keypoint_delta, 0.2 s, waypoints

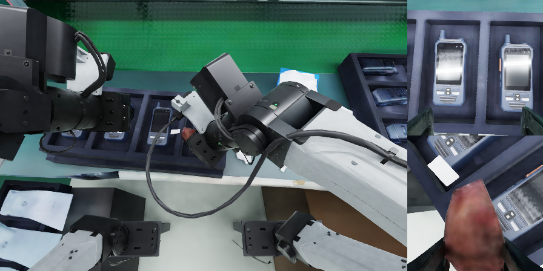R -7 404 157, -41 89 19, 62 12 78, 42. L -188 346 203, 1 87 49, 100 1 -4, 72. Camera 546, 0 92 40, 100 -1 0

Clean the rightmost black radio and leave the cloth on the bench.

R525459548499490527451489456 L504501499504499502495499502
